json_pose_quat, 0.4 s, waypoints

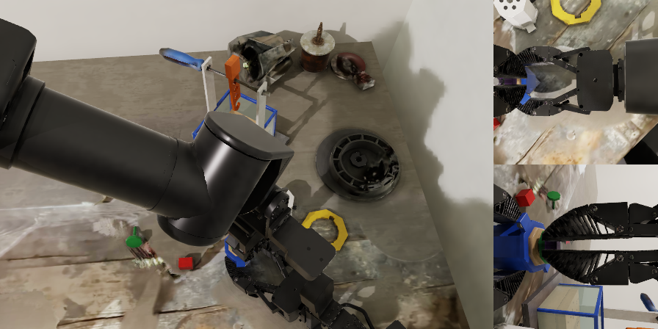R 386 108 35, 53 83 -17, 84 -54 0, 53. L 371 86 106, 0 -1 -100, -84 55 0, 7. Camera 150 59 777, 50 8 -86, 15 -99 0
{"right": {"position": [0.386, 0.108, 0.035], "rotation": [0.308, -0.671, -0.368, -0.565], "gripper": 0.053}, "left": {"position": [0.371, 0.086, 0.106], "rotation": [0.005, 0.476, -0.880, 0.005], "gripper": 0.007}}

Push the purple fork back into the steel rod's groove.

{"right": {"rotation": [0.307, -0.672, -0.368, -0.565], "gripper": 0.012}, "left": {"position": [0.374, 0.089, 0.107], "rotation": [0.001, 0.480, -0.877, 0.004], "gripper": 0.000}}
